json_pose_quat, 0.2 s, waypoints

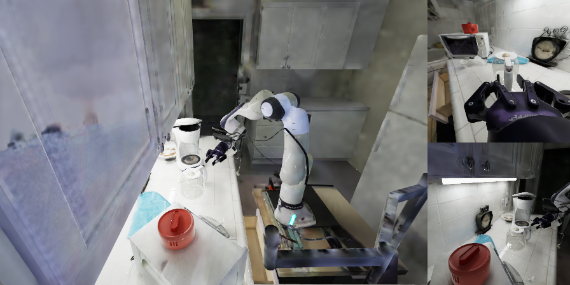R 439 -221 333, 59 75 -30, 78 -63 -3, 52. Camera 454 827 999, -3 -89 -45, -100 4 0
{"arm": {"position": [0.439, -0.221, 0.333], "rotation": [0.266, -0.730, -0.340, -0.530], "gripper": 0.052}}

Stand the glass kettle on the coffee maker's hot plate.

{"arm": {"position": [0.443, -0.230, 0.316], "rotation": [0.265, -0.715, -0.336, -0.553]}}
